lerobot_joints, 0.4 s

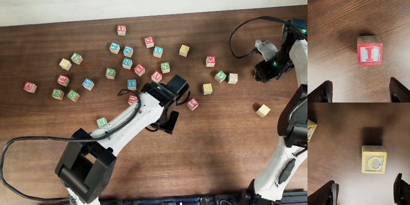R joints -18 125 104 -65 -4 -40, 428 -372 68, 8 4 -100, 40 -91 -1, 62. L joints -42 110 82 -62 0 -18, 265 11 72, -1 1 -100, -38 -92 0, 60. Camera 47 15 902, 34 2 -94, -5 -100 -4
{"right_j1.pos": -17.6, "right_j2.pos": 125.2, "right_j3.pos": 103.5, "right_j4.pos": -65.0, "right_j5.pos": -3.7, "right_j6.pos": -40.5, "right_grip.pos": 61, "left_j1.pos": -42.4, "left_j2.pos": 110.4, "left_j3.pos": 82.3, "left_j4.pos": -62.2, "left_j5.pos": -0.5, "left_j6.pos": -18.3, "left_grip.pos": 59}

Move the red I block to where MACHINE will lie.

{"right_j1.pos": -17.6, "right_j2.pos": 125.2, "right_j3.pos": 103.5, "right_j4.pos": -65.0, "right_j5.pos": -3.7, "right_j6.pos": -40.5, "right_grip.pos": 61, "left_j1.pos": -43.5, "left_j2.pos": 109.9, "left_j3.pos": 81.3, "left_j4.pos": -61.3, "left_j5.pos": -0.7, "left_j6.pos": -19.5, "left_grip.pos": 58}
